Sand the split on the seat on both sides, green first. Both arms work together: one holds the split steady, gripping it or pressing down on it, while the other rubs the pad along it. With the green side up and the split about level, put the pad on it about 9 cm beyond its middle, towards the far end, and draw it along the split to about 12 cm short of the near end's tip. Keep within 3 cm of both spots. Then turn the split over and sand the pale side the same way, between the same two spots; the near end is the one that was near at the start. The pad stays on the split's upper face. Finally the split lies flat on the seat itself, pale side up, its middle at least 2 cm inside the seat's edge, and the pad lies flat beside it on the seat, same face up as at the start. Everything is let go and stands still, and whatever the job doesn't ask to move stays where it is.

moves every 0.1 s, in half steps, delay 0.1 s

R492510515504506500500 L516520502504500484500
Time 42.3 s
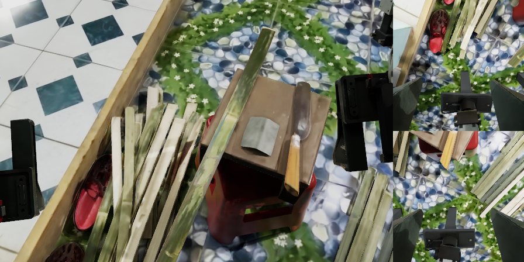C559 R554596301492587550599502512087 L441599284494589544599500513087

R485522531508510499500 L532540505507502469500
R478530540510514499500 L546548507512502457500
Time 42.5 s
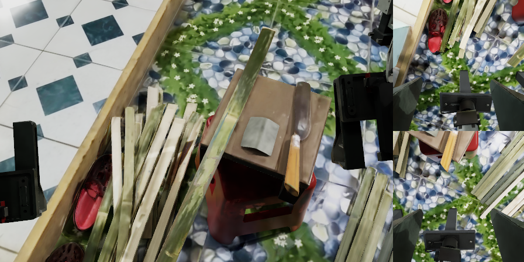C559 R553597303492586551599502511087 L442602285497590543599497512087

R478528536510520499500 L558542504517504450500
R480526534512522497500 L564536505520504446495
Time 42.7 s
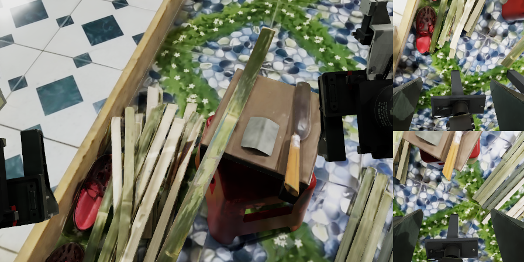C559 R551601307494585552600502509087 L444608285506590544598487512087

R480526534514524497500 L568534505520504444495
R482528534514524497500 L568534507520504444495
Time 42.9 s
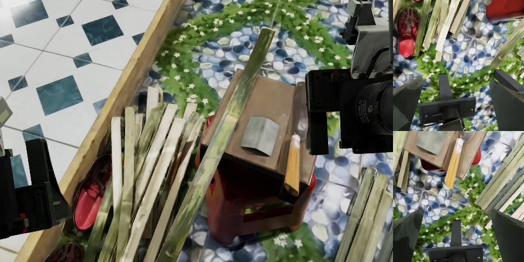C559 R548604311496583555600501505087 L448613285517587547596475512084

R484528535514524497500 L568532507520504442500
R484530535514524497500 L568530507518504442500
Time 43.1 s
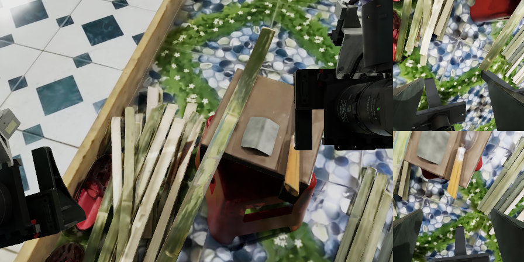C559 R546609316500581559600500500087 L453619286531581551591459510081

R484532535512524497500 L568528507518504442500
R486536537512524497500 L568528507518504442500
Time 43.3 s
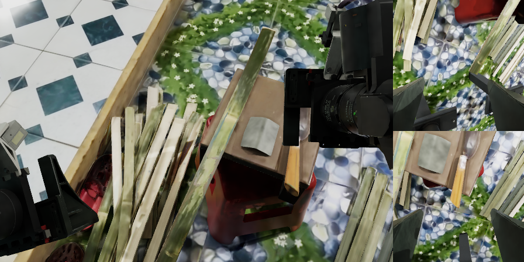C559 R544611318502579561600500496087 L456623287539576552586450509081

R486540541512524497500 L568526505518502442500
R486550543510524497495 L566524503518502440495
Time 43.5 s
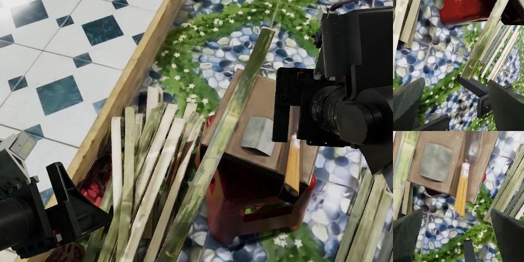C559 R542613321505576564600500492087 L460628288548568555579439506081

R486556543508524497495 L564522499516504439495
R486558543508526497500 L564520499515504437495
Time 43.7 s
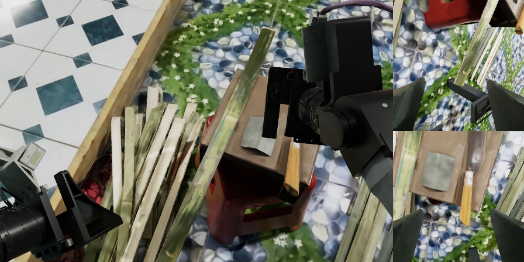C559 R540618325508574567599500487084 L464633289556559558571430503078

R486558543508526497500 L562520498513506437500
R486554539508524497500 L561520494506506438500
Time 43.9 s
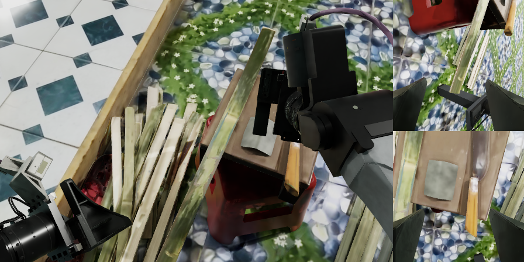C559 R538622329512572568598500482083 L467637290563548561562422498075

R491548533508522497500 L558518488500506442500
R493540527508518497500 L552514485495508447500
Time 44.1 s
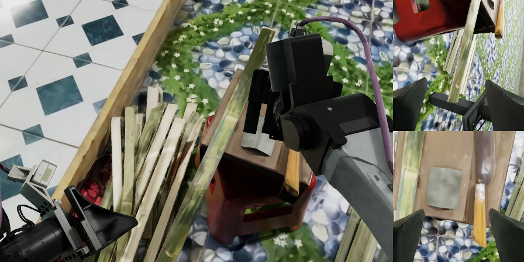C559 R536627332515571569597500478083 L470640291567537564553416493074

R498524516506514497500 L542500482490508459500
R499522514504512496500 L536500484488508463500
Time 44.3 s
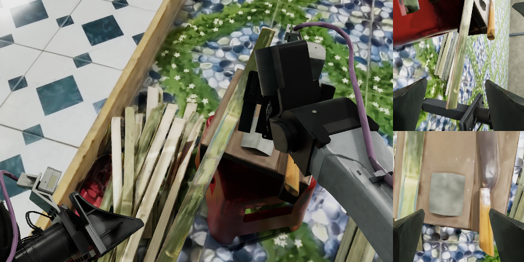C559 R536631335519569570596501474083 L473643291571528564542410492074

R498518516504510496500 L531500489495508469500
R496522516504510496500 L529504489493508471500
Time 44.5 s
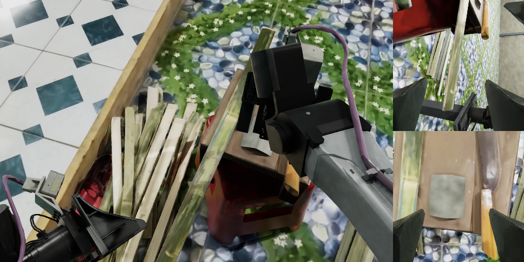C559 R535631335520568570596501472083 L474643291572524565539409490074

R497522512502508496500 L530506485489508473500
R499520512502508496500 L526504487491508475500
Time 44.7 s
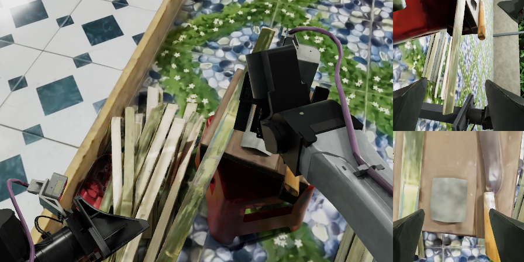C559 R535633337521568570596500470083 L476644291574519565533406489074

R499516514504508498500 L526504487490508477500
R497518512504508498500 L524508486488508477500
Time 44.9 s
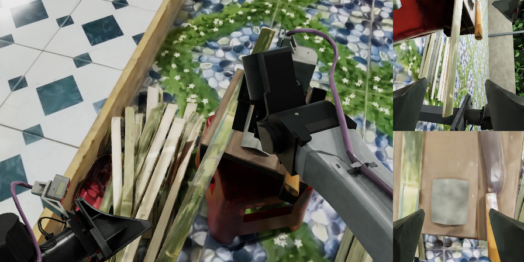C559 R535634337522567571595501470083 L477645292575516565531406488074

R497518510502506498500 L523506488490508479500
R497514506502506496500 L517502488490508483500
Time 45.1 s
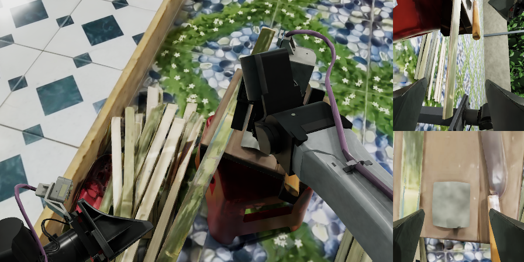C559 R534635338523567571595501468083 L478646292576512564527405487074

R500508504 L515500488489508487500
R502504502 L511496489495508493500
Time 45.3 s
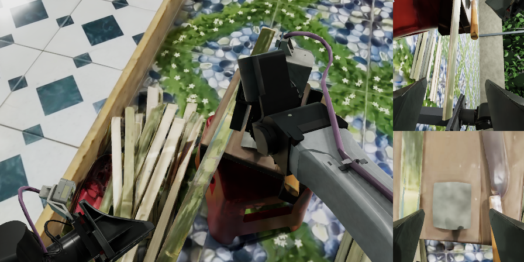C559 R534636339524566571595501468083 L478646291576512564523403491074

R502504504 L511496491496506496500
R502504504 L511494491498506496500
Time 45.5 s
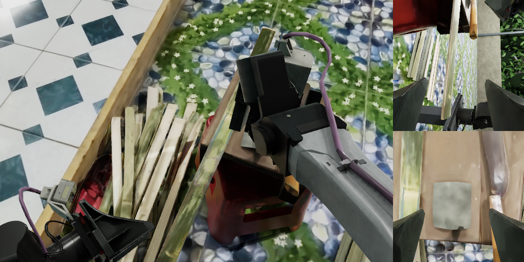C559 R534636339524566571595500468083 L478646291576512564522403492074

R502504504 L509494493502506498500
R500504502 L507494495502506498500
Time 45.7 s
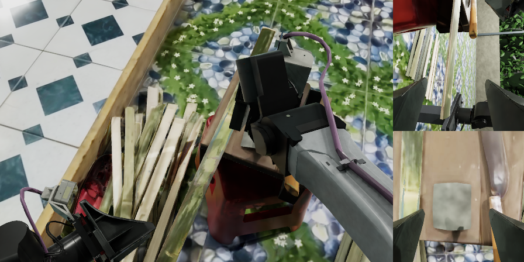C559 R534636339525566571594500467083 L479646291577512563522403492074

L505496494
L502498498
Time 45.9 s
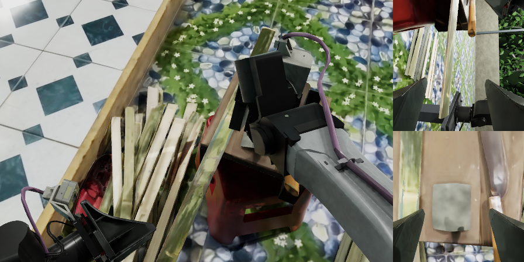C559 R534636339525566571594500466083 L479646290578511562521403491074

hold
hold
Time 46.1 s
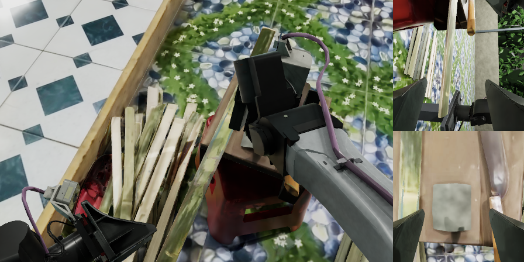C559 R534636339526565571594500466083 L480646290578511561521403491074

hold
hold
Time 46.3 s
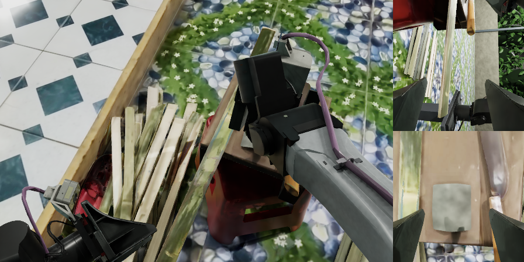C559 R534636339526565571594500466083 L480646290578511561521403491074

R495516506496500502500 L519512496
R489532511492500503500 L535522492498498498500
R491540511494500503500 L548530483491496493500
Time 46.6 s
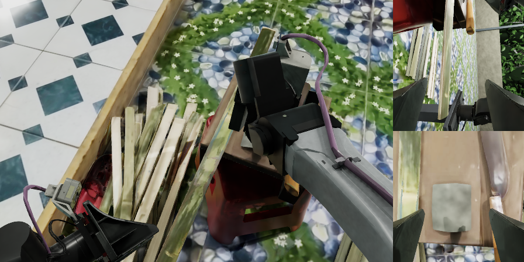C559 R534638339526567570594499466083 L482646289579509560522404485074

R491528509 L544530484483492490500
R491514507501498506500 L535522490483490492500
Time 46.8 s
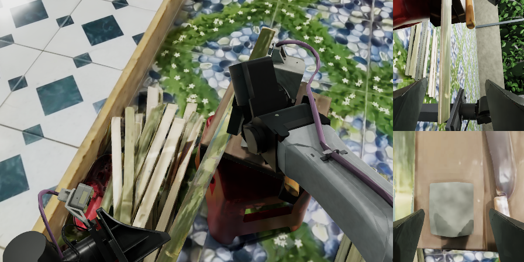C559 R534643340527568568594498465083 L486648287581508558521404484074

R494512499 L518516500484488494500
R494516499 L512512503488488497500
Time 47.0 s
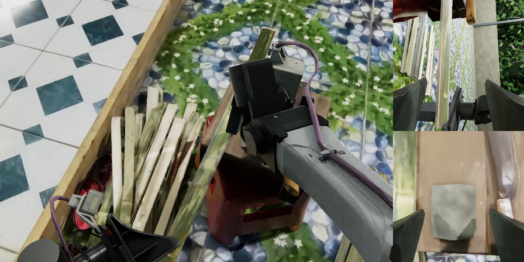C559 R533643340527568569594499465083 L490649285581508558519403487074

R496520500 L512512503492490497500
R496520500 L514512501492492497500
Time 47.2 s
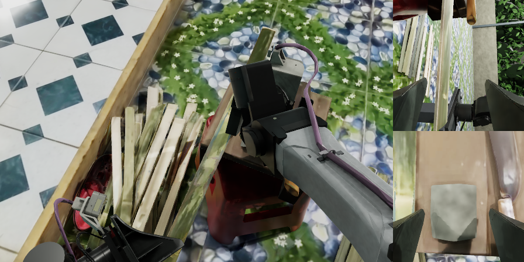C559 R533645341526567569594499465083 L492649285581508559519402488074

R496518498 L510512501492492497500
R496518500 L506510503494490499486
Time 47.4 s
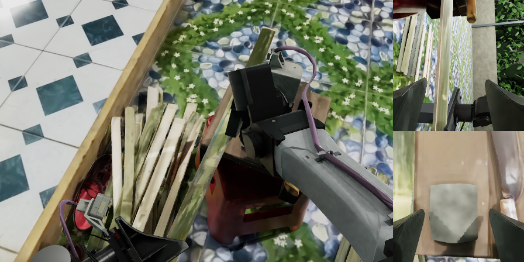C559 R533646340526568569594499465083 L493650284581508558518402489074

R496518500 L502508504494490499486
R496516500 L499508508496492502492
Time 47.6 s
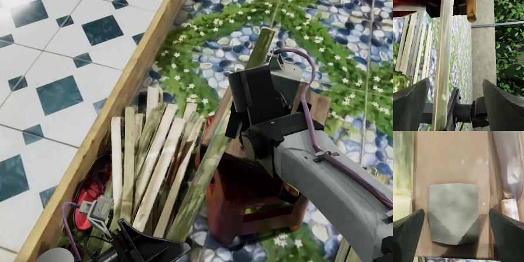C559 R533648341526568569594499465083 L494650283581508559517402490060

R496514498 L497506510496492502460
R496516498 L495506508498492502460
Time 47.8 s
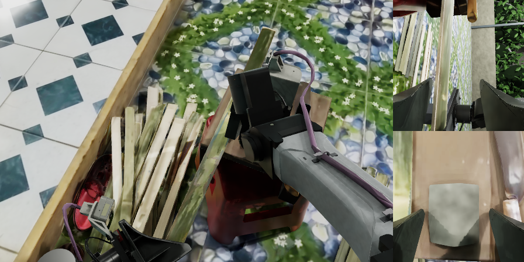C559 R533648341526567569594499465083 L494650284580509559517402491052

R496516498 L495504508500492502460
R496516496 L495502508500494502479
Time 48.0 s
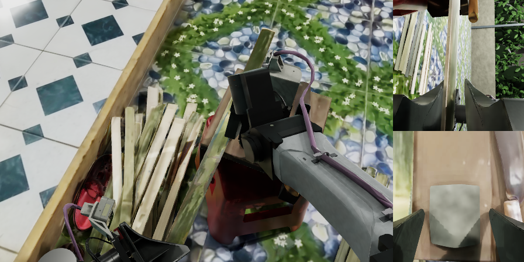C559 R533648341526567570594500465083 L494651284580509559518402492015

R497516494 L495502508500494500491
R497516494 L497500506
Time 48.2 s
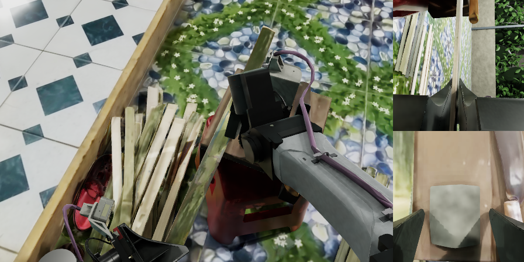C559 R533648341526567570594500465083 L494651284580509560518402492006

R497516494 L498502504
R497516494
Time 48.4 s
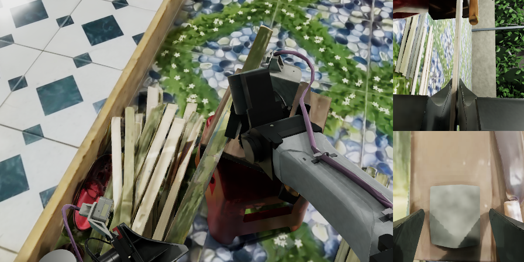C559 R533648341526567570594500465083 L494651284579509561518402492006

R497516494
R499514494
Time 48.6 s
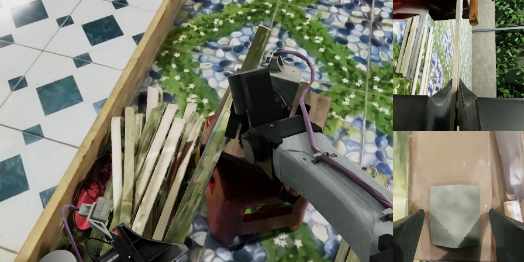C559 R533648341526567570594500465083 L494651284579509561518402492006

R499514494
R499514494
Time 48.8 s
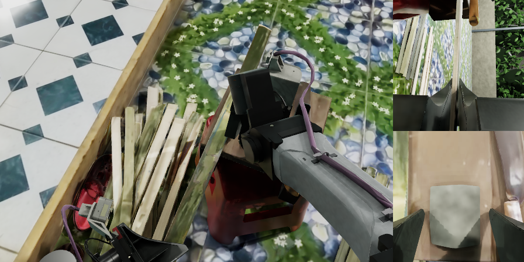C559 R533648341526567570594500465083 L494651284579509561518402492006

R499514494
R497514494
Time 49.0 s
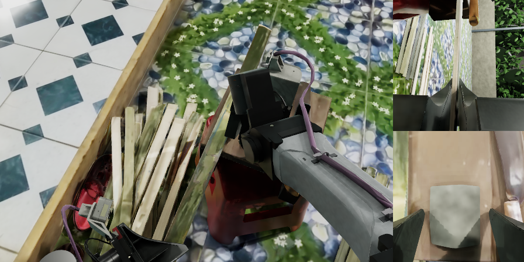C559 R533648341526567570594500465083 L494651284579509561518402492006

R497514494
R497514494496498502469 L498490500496502500496
R499514494496498502469 L496478502492502499496
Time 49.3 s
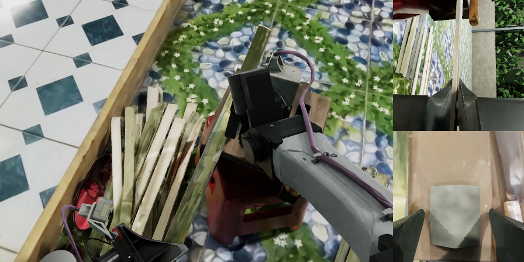C559 R533648341526567570594500465076 L494651284579510561518402493006

R499514494496498502482 L496460504494502497496
R497514494496498502488 L493452507493502493495
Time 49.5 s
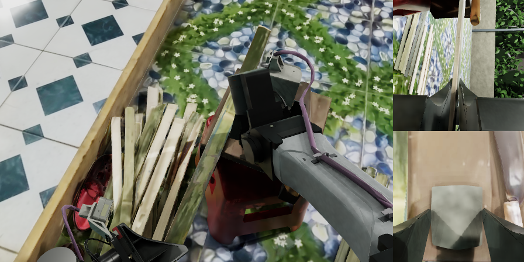C559 R533648341526566570594500465065 L494649284579512561518402497006

R492492495496498502488 L493454509489502487496
R492468495496498502488 L491452509488502481496
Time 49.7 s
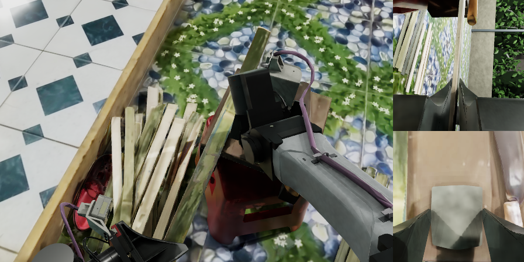C559 R533648341526566570594500465065 L494647284579513560516401500006

R492438497 L491454509484500478496
R491408505 L491452509484500476496
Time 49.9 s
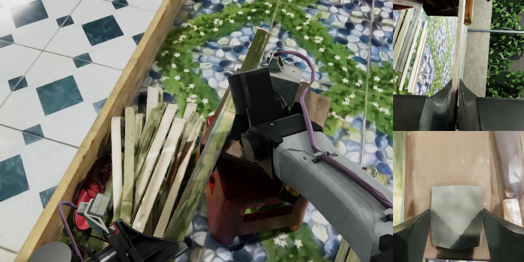C559 R533648340526569567594499465065 L494645284579512560512401503006

R492406515508498503490 L491460507488500481496
R486392543516500504490 L491470507493500487496
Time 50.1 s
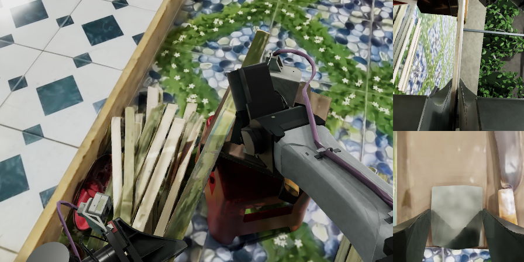C559 R533646337526574563594496466065 L494643284580510560506401508006

R484390555516502504490 L491478507499500494496
R480408580514504503490 L491482507
